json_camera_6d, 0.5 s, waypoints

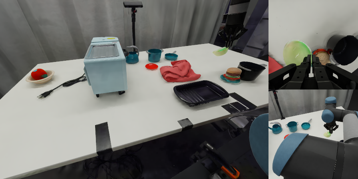R 562 -269 648, 17 84 51, 90 8 -42, 4. Camera 379, -3 -80 -60
{"arm": {"position": [0.562, -0.269, 0.648], "rotation": [0.394, -0.534, 0.748, 0.904, 0.078, -0.421], "gripper": 0.004}}

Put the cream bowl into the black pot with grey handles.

{"arm": {"position": [0.701, -0.220, 0.568], "rotation": [0.589, -0.502, 0.633, 0.758, 0.073, -0.648], "gripper": 0.000}}
